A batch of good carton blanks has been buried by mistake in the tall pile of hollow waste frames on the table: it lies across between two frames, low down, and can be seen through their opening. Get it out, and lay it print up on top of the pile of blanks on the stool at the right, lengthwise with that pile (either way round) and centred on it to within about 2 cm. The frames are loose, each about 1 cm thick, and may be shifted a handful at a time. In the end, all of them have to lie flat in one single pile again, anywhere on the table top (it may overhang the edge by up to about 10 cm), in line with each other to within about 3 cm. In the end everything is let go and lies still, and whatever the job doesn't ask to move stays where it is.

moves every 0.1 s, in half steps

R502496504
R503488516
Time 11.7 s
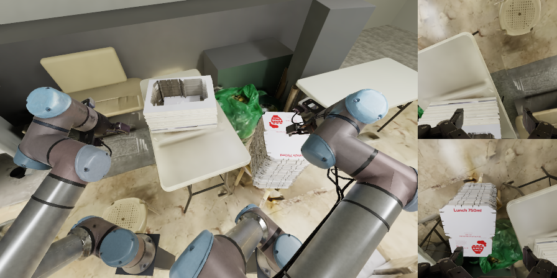C552 R587634363503588548400501505087 L404636366501589546400501502088

R507474539500498504500
R512458567502498506500
R514446597501496508500
R513436631501494512500
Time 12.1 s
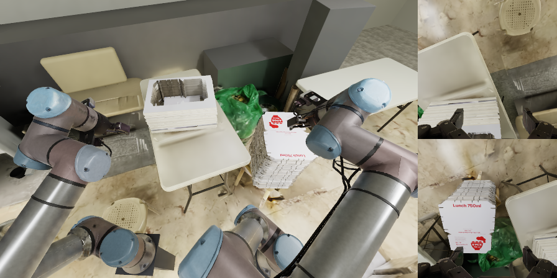C552 R588630369501588548400498504087 L404636366501589546400501502088

R509432667501494514500
R503436703499492516500
R490446736499492518500
R472464767499490518500
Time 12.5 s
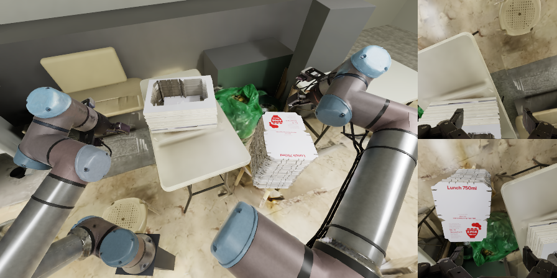C552 R589622392493587548400492501087 L404636366501589546400501502088

R472480715499492514500
R451498733497492514500
R425520752497492516500
R435522702497494514500
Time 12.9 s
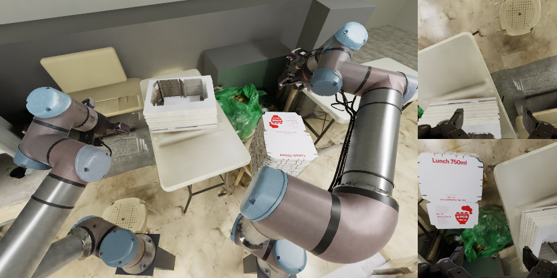C552 R584621420486587547401486498087 L404636366501589546400501502088

R407544728495494514500
R376570744495492516500
R393562697495494514500
R360588715495492514500
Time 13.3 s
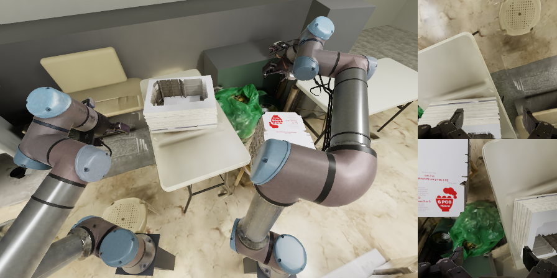C552 R572627447480587545402480495087 L404636366501589546400501502088

R390570655495494510500
R354596675495494512500
R317624684493494514500
R346606650495494512500
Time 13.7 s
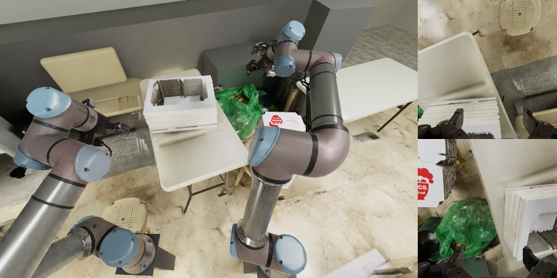C552 R556638468474587542403475493087 L404636366501589546400501502088

R313630654493494512500
R361598609495494510500
R332620611493494510500
R308638608493494510500
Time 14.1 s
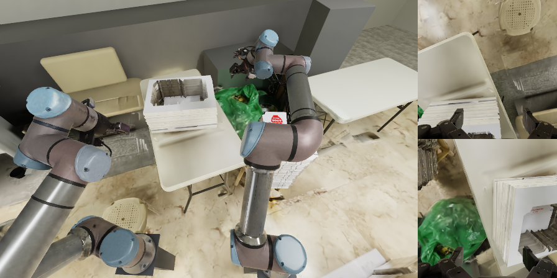C552 R539650482470587540405471492087 L404636366501589546400501502088

R342614584493496508500
R327628577493496508500
R329630565493496508500
R330630555493496508500
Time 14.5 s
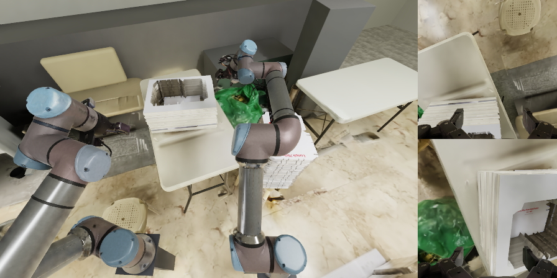C552 R516667494466587536406467491087 L404636366501589546400501502088

R347618544493496508500
R382592530496496506500
R421562519
R453536511
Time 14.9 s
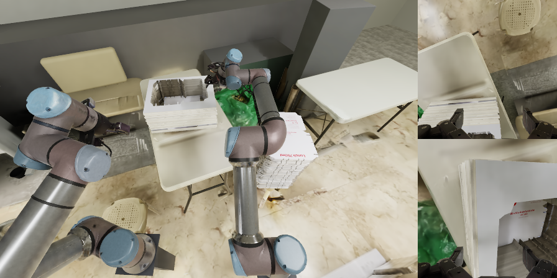C552 R501679498463587534407465490087 L404636366501589546400501502088

R476520506
R488510503
R494506502
R496504502
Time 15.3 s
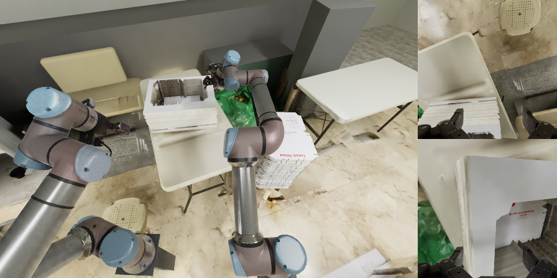C552 R499680498463587533407464490087 L404636366501589546400501502088

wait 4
L502498504
L505490516498500498500
L512480537
L518468561494500496500
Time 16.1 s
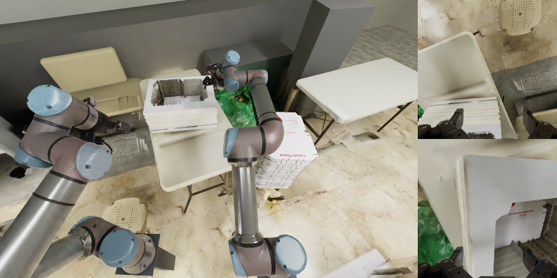C552 R498681499463587533407464490087 L404635368502589545400501502088

L526458592490500493500
L532452622489498491500
L534452653487498489500
L534458683485498489500
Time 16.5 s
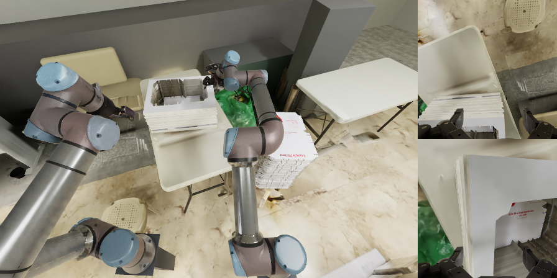C552 R498681499463587533407464490087 L408630381505591541400504501088

L532470711483498487500
L525488736483498485500
L517510756483496483500
L509516701487498485500
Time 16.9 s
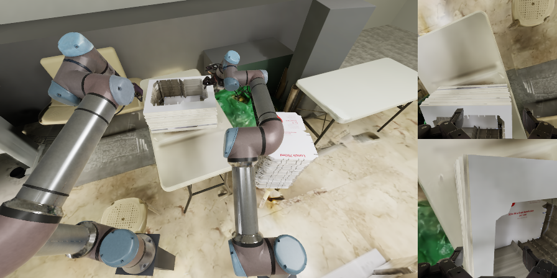C552 R498681499463587533407464490087 L411627408510593535401510500088

L498538712487496485500
L487560722487496483500
L474586743485496481500
L475576693489496485500
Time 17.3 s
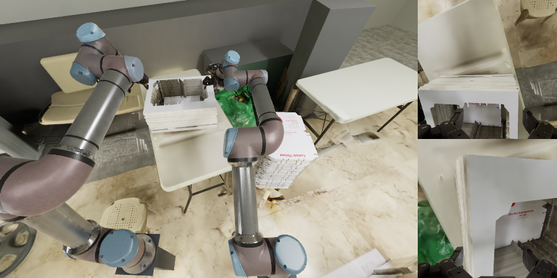C552 R498681499463587533407464490087 L411633435516594530402517497088

L465598698489496483500
L455620697489496483500
L442644705489496481500
L451620659491496485500
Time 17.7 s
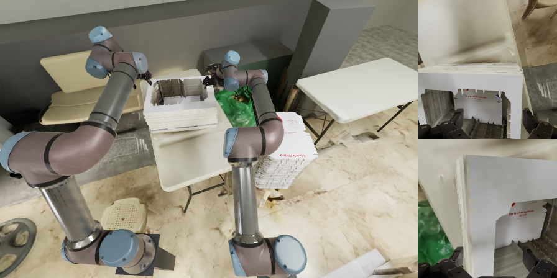C552 R498681499463587533407464490087 L406646459522594525403524495088

L444634653491496483500
L439642640491496483500
L433652636493496484500
L430654624493496484500
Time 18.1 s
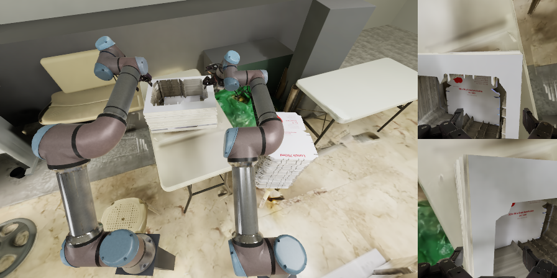C552 R498681499463587533407464490087 L400660474527594523405529493088

L435644606495496486500
L444624583495496488500
L458594557497498492500
L472562534498498494500
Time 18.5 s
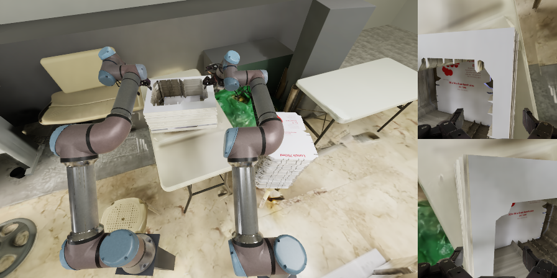C552 R498681499463587533407464490087 L392678487532592521407535490088

L483536519
L491518509
L496508506
L498504504
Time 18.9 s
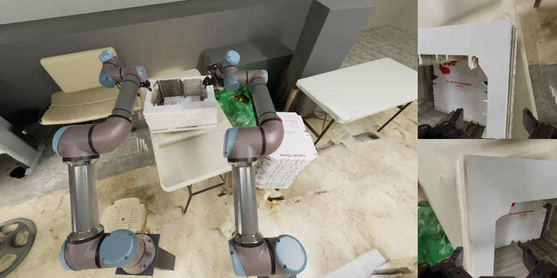C552 R498681499463587533407464490087 L391681488533592521407536490088

L498502502
hold
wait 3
R502508504 L502510502500500500490
R503518510 L502520506500500500490
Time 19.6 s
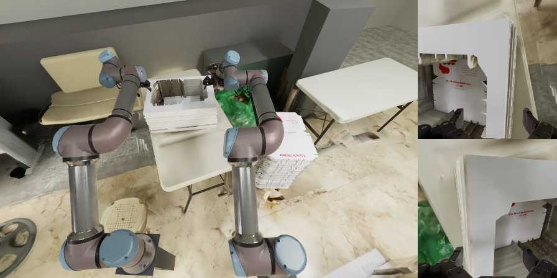C552 R498681499463587533407464490087 L390681489533592521407536490088

R505526514502502500500 L503530508500500500490
R507536520 L503540508
R505542520 L505544508498500500495
R503544518 L506544506
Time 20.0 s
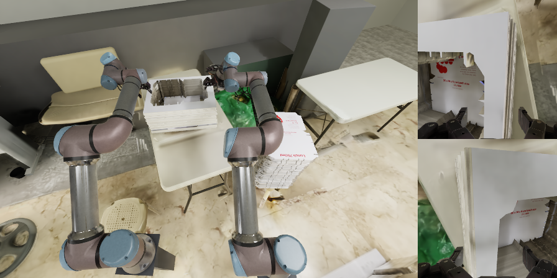C552 R499684501463586534407464490087 L390685490533592522407536490077

R501538514 L506536504
R499536514 L506534504
R497532512 L506532504
R497530512 L506530504
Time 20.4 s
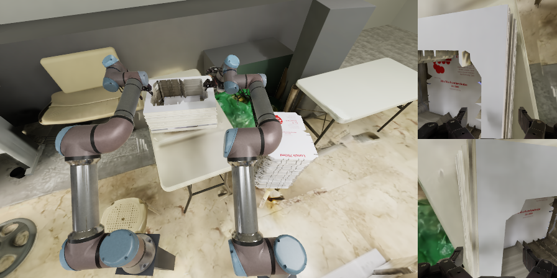C552 R499688502463586535407464490087 L391689491534592521407536490077

R495530510 L506528504
R495528510 L506528504
R495528510 L506526502
R493526508 L506524502
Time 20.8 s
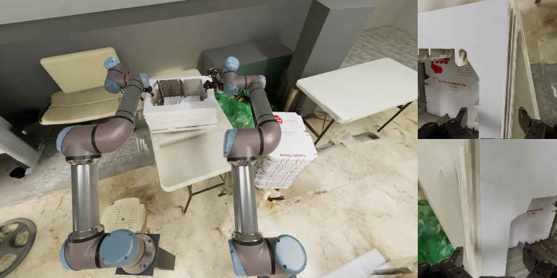C552 R499691503463586535407464490087 L391692491534592521407536490077

R493524508 L506524502
R494522506 L504522502
R494520506 L504520502
R494518506 L504518502
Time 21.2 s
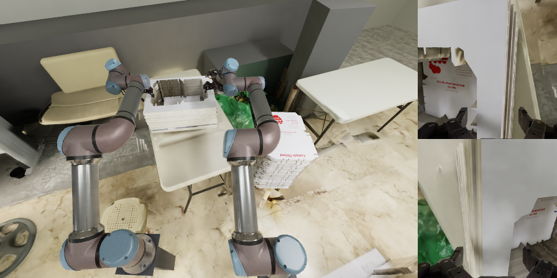C552 R499693504463586535407464490087 L391694492534592521407536490077

R494518506 L504516500
R494516506 L504516500
R496514504 L504514500
R496514504 L504514500
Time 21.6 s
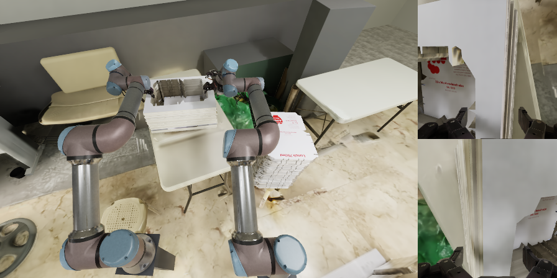C552 R498694505463586535407464490087 L391696492534592521407536490077

R496512504 L504512500
R494512504 L506512500
R494512502 L506512500
R494512502 L506512500
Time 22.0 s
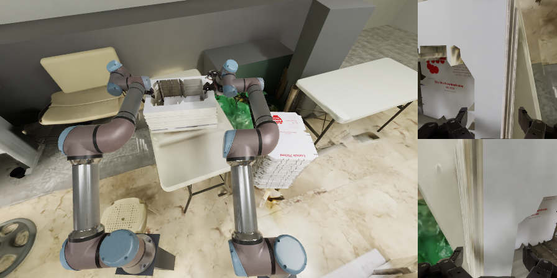C552 R498695505463586535407464490087 L392697492534592521407536490077

R494512502 L504512500
R494514502 L504512500
R494514502 L504510500
R494514504 L504510500
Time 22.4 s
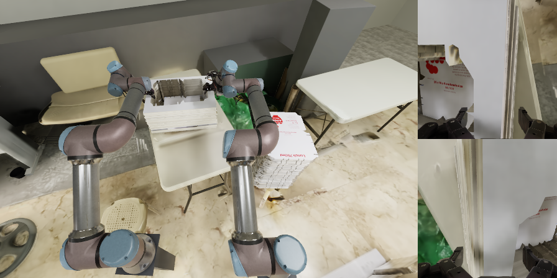C552 R498696505463586535407464490087 L392698493534592521407536490077

R494514504 L506510500
R494512504 L504510500
R496510502 L504510498
R496508502 L504508498
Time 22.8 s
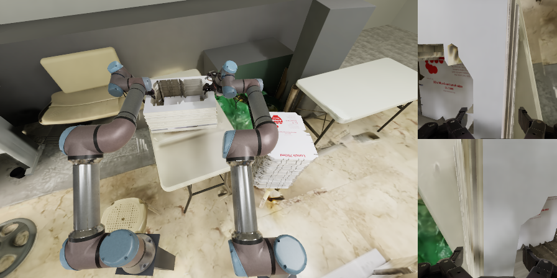C552 R497697505463586535407464490087 L392699493534592521407536490077

R496506500 L504506498
R496506500 L504504498
R496506500 L502502498
R496506500
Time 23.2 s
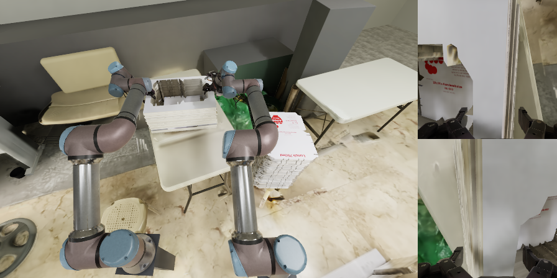C552 R497697505463586535407464490087 L393699493534592521407536490077

R498506500
R498504500
hold
hold
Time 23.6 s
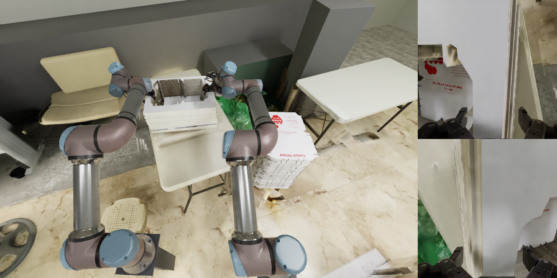C552 R497698505463586534407464490087 L393699492533592521407536490077

hold
hold
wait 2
R502498500502500500460 L500498500500500500460
R502498500502500500460 L500498500500500500460
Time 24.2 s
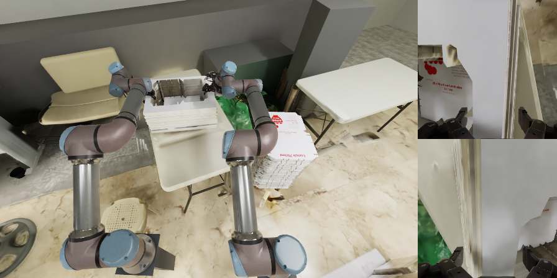C552 R497698505463586534407464490087 L393700492533592521407536490077

R502498500502500500460 L500496502500500500460
R502494500
R502494500502500500460 L500496502502500500460
R498496500500500500460 L500500502500500500460
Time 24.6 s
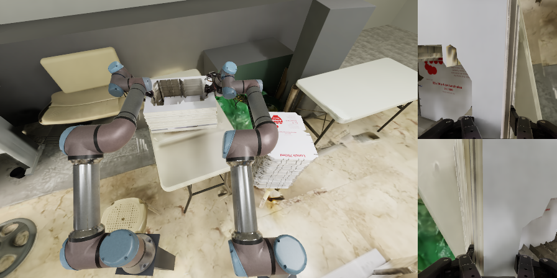C552 R497698506463586535407464490054 L392699492533592521407536489050

R498498500500500500460 L502502500500500500460
R498498500500500500460 L502500500500500500460
R498486500500500500460 L502490500500500500460
R498476500 L502478500
